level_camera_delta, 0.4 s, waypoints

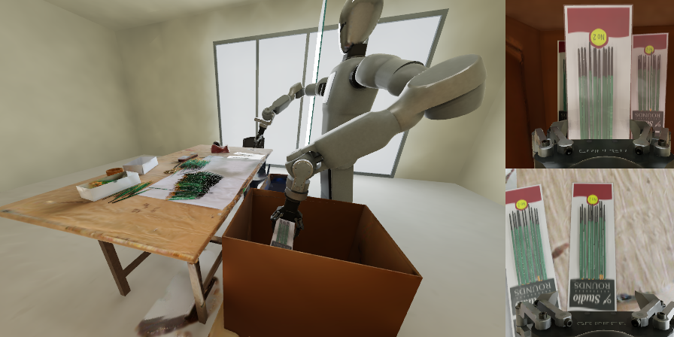R 28 284 1366, -31 94 14, 41 0 91, 95. L 119 447 484, -14 99 3, 95 14 -29, 77. Camera 362, 0 34 94, 100 0 0

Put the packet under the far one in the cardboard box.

R500500500500500500499 L580652476497500485488
